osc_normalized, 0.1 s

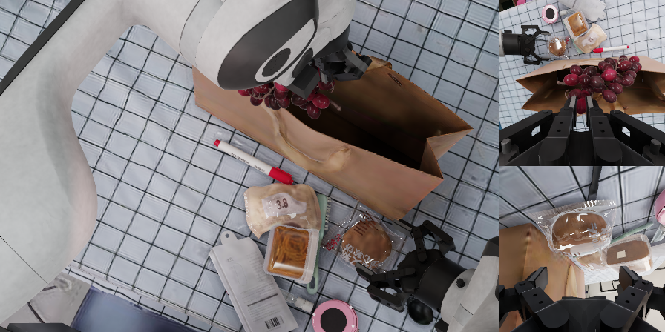R 424 -174 81, 19 79 -58, -95 31 10, 85. L 538 7 440, -1 -18 -98, 19 97 -18, 10. Camera 235 -37 1350, 17 8 -98, 41 -91 0

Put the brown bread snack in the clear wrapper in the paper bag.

[-0.001, -0.001, -0.009, 0.000, 0.000, 0.000, -1.00, 0.024, -0.007, -0.004, 0.002, -0.004, -0.006, 0.99]
